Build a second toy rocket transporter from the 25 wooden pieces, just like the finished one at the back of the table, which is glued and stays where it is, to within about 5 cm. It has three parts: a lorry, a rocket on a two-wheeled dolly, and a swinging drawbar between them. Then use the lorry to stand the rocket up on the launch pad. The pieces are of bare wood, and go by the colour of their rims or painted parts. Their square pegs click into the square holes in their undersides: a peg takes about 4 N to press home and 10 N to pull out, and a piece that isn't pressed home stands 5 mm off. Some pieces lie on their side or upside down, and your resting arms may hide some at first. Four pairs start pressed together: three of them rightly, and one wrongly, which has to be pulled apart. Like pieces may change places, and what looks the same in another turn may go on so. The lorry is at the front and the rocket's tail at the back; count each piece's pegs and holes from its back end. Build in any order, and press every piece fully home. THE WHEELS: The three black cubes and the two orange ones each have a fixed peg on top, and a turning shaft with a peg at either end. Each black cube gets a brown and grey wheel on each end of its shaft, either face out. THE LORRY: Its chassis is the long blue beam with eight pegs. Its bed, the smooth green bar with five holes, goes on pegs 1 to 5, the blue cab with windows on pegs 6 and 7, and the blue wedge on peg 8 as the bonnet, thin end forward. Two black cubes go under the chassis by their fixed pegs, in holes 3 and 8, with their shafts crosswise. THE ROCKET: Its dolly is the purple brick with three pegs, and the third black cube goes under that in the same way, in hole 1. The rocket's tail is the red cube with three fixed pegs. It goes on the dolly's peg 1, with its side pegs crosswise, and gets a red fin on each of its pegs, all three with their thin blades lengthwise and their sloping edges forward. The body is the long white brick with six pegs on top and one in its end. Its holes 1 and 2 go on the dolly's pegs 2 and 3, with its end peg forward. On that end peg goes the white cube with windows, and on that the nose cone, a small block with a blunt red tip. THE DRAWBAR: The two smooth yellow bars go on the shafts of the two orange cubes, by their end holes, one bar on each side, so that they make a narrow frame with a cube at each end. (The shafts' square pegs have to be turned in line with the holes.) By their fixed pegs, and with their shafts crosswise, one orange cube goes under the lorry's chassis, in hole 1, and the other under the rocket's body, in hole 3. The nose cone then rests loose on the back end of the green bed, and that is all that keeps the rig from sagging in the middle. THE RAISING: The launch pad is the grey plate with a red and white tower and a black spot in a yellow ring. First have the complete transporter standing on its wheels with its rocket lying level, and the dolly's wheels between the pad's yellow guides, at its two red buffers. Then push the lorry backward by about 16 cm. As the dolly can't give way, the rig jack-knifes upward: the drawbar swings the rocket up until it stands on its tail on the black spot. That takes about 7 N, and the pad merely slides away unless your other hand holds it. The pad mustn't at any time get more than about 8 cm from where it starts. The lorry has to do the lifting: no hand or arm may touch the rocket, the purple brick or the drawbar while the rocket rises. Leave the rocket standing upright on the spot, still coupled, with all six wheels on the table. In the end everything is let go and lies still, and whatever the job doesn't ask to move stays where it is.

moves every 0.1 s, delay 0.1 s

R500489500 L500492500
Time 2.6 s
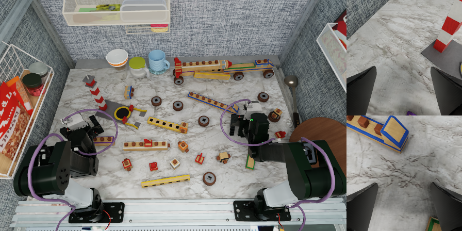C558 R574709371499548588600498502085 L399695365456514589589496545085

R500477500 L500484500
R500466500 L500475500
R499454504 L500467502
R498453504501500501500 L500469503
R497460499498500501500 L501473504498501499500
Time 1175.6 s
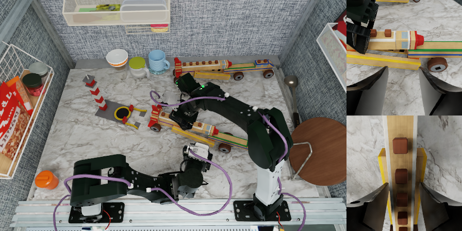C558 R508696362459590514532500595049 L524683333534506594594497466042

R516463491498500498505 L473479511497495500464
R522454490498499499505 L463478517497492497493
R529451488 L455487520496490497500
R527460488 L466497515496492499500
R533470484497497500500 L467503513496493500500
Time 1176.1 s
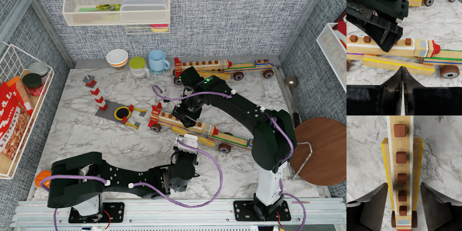C558 R512687362460591513534501594053 L514677337527508596596495474000

R539482478495496501500 L465502513495493499500
R548488474494495502500 L457501517495491498500
R541493476494496501500 L467497514496493497500
R539494475495495502500 L469498513496494496500
R537496474495494504500 L469504512495494497500
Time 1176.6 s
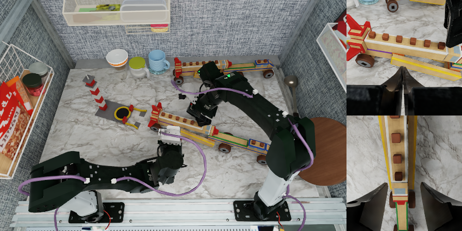C558 R525681359458590512534503594053 L499677343516513598599494485000

R544499470494493505500 L461507515494493497500
R536496475495495504500 L471504512495495497500
R535494476497495506500 L472503512495495496500
R533496473497494507500 L472505512495495496500
R540498469497494509500 L463508515494493496500
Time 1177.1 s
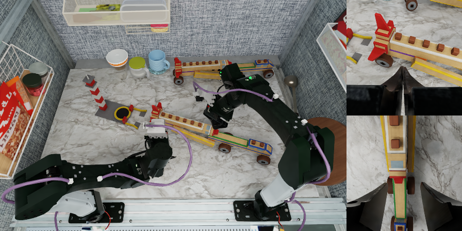C558 R539681355454588511532505595053 L486678348506517598599491496000

R533497474497496507500 L471506511495495497500
R530496474499495508500 L472506511495496496500
R529497472499495509500 L472507511494496495500
R535499468499495511500 L463510515493494495500
R529497473499497509500 L473507511495495495500
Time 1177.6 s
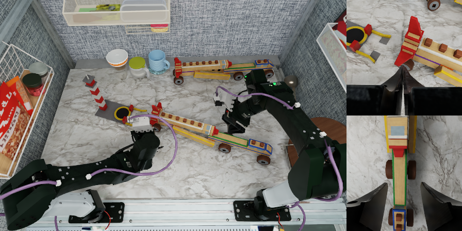C558 R553680350448584513532505595053 L472681354495523597599487508000

R522496474500496510500 L475507511495496495500
R517497473501495510500 L475508511494496494500
R522498471501496511500 L466509515494494493500
R517498474500497509500 L472506512495495494500
R512497476500496509500 L475506511495496494500
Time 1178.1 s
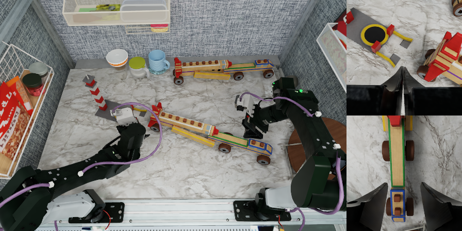C558 R567680346442579519534502594053 L457683359484529594596483521000

R508497476500496510500 L475507511495496493500
R511497475501497511500 L468508515495494492500
R508497477500498509500 L475504513497495493500
R501499479500497509500 L478503513497496492500
R495502480499497509500 L477504515497496491500
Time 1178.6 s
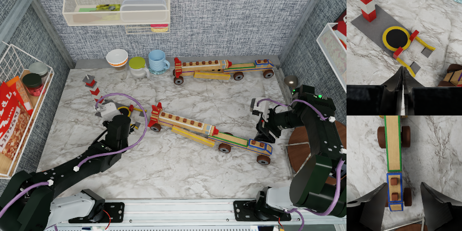C558 R576680343439576524535498594053 L443686363475536590592480534000

R496505481499498509500 L469505518496493490500
R496503482498499508500 L476502517498494492500
R492502486498498507500 L480501519498496491500
R489503488498498507500 L480498523500496490500
R487505488498499507500 L472497527500493489500
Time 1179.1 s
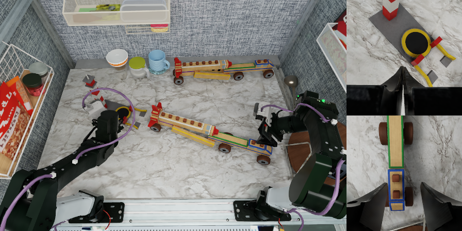C558 R577683341437574525533497594053 L430692366468544584586476545000

R488504489498499506500 L478495524501494491500
R490500491498499505500 L480496524502495490500
R491496492498499505500 L478497525502495490500
R491496492498499506500 L469499528502492489500
R490496491498499506500 L475497525502493491500
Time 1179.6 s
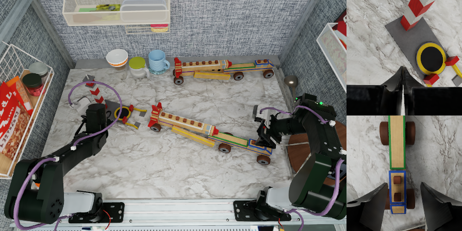C558 R577685341436573525533497594053 L417695371462551577577471557000

R490496491498499506500 L478497525503494490500
R490496491498499506500 L477498526504494490500
R490496490497499506500 L471500528503492489500
R490496490497499506500 L476499524503493492500
R491497490497499505500 L488499528504496493500
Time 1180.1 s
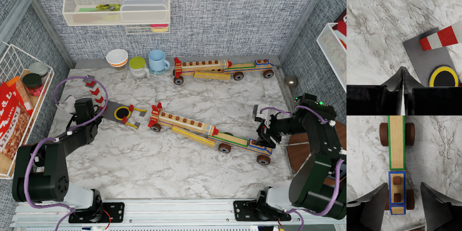C558 R576685341436572525533497594053 L404700376457557570565467568000

R492497490497500504500 L497499529505499495500
R492498489497500504500 L498501531505499495500
R492498490496499504500 L498500530506499496500
R492498490496499504500 L499494529507499497500
R493498491496500504500 L499488529509500498500
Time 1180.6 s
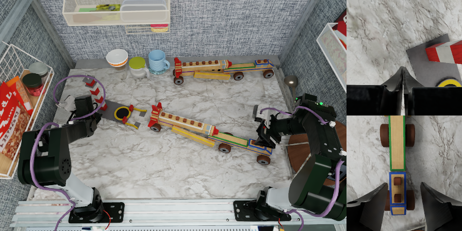C558 R576684341436572526533496594053 L402706380457562565561466572000

R493498491496500504500 L500486529509500499500
R493498491496499504500 L501487528509501499500
R493498491496499504500 L502489528508501499500
R493498491496499504500 L503489527508501499500
R493498491496500504500 L503487525508501500500
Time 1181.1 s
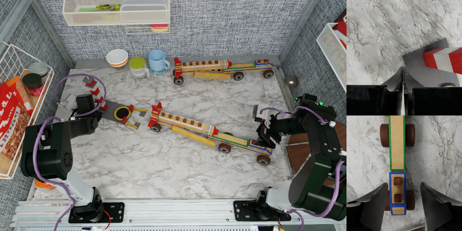C558 R576684341436572526533496594053 L402708383457562565560465572000

R493498491496500504500 L502485523509501500500
R493498491496500504500 L502484521508501500500
R494498492497500504500 L502484520508501500500
R494499492497500504500 L502485519508501500500
R494499493497500503500 L502485519508501500500
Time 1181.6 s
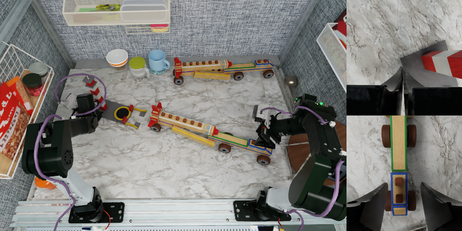C558 R576684341435572525533497594053 L402708384457562566559465572000

R495499493497500503500 L502485519508501500500
R495499492497500503500 L502486518507501500500
R495499492497500503500 L502487518507501500500
R495499492497500503500 L502488516506501500500
R495499492497499503500 L503489514505501500500
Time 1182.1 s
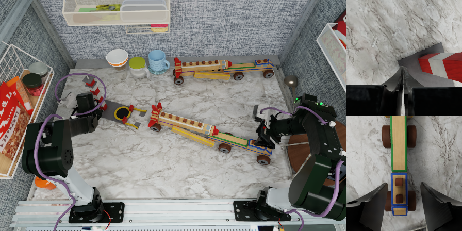C558 R576684341435572525533497594053 L402707386457560567559463571000

R495499492497499503500 L503490513505501500500
R495499493497500503500 L503490513505501500500
R496499495498500502500 L502490512505501500500
R497499495 L502491512504501500500
R497499495 L502491512504501500500
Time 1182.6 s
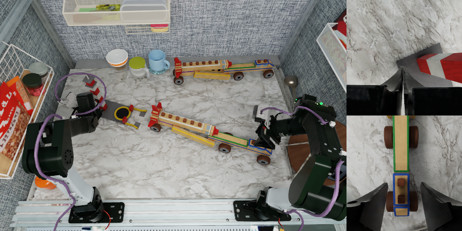C558 R575684340434571524533499594053 L402707386457560568560463571000

R497500495 L502491512504501500500
R497500495 L502491511504501500500
R497500495 L502491511504501500500
R497499495 L502492510504501500500
R497500495 L502493508503501500500
R497499496 L502494508503501500500
R497499496 L502494508503501500500
R497499496 L502494508503501499500
R497499496 L502494508503501499500
R497499497 L502494508503501500500
R497499496 L502494508503501500500
R498499497 L502494508503501500500
R498500497 L502494508503501500500
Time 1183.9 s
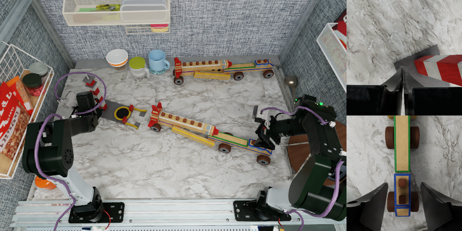C558 R575684339434571524533499594053 L402706387457559568560462571000

R498500497 L502494508503501500500
R498500498 L502495507
R498500498 L501496504
R499499498 L501498502
R499499498
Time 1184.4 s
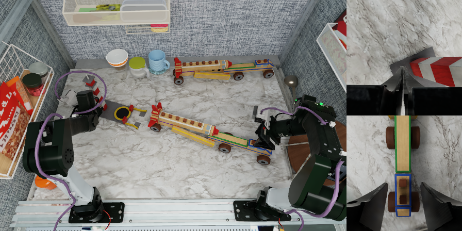C558 R575684339434571523533500594053 L402705389457557570560460570000

R498499498
R499499498
R499499498
R499500498
R499499499
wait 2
R499499499 L501497500501499499500
R499499499 L501497499
R499499499 L501497499
L500497499
L500497499
L499497499
